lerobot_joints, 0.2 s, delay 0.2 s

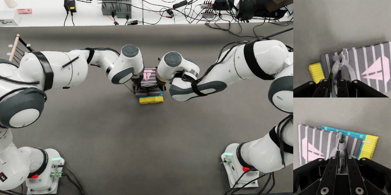R joints 20 19 24 -127 -28 154 144, 420 -97 110, 20 10 -98, -95 -22 -22, 11. L joints -45 28 -6 -109 4 142 -134, 414 18 107, 6 -7 -100, 99 -16 7, 11. Camera -66 -7 1043, 39 -2 -92, -3 -100 1
{"right_j1.pos": 20.4, "right_j2.pos": 19.2, "right_j3.pos": 24.1, "right_j4.pos": -127.1, "right_j5.pos": -28.4, "right_j6.pos": 153.6, "right_j7.pos": 144.4, "right_grip.pos": 13, "left_j1.pos": -45.1, "left_j2.pos": 27.9, "left_j3.pos": -5.8, "left_j4.pos": -109.1, "left_j5.pos": 4.3, "left_j6.pos": 142.0, "left_j7.pos": -134.3, "left_grip.pos": 13}

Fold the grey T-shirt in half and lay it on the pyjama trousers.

{"right_j1.pos": 27.3, "right_j2.pos": 18.9, "right_j3.pos": 18.5, "right_j4.pos": -131.8, "right_j5.pos": -39.0, "right_j6.pos": 159.3, "right_j7.pos": 157.6, "right_grip.pos": 0, "left_j1.pos": -49.4, "left_j2.pos": 26.8, "left_j3.pos": -3.9, "left_j4.pos": -115.9, "left_j5.pos": 8.8, "left_j6.pos": 149.6, "left_j7.pos": -140.4, "left_grip.pos": 0}
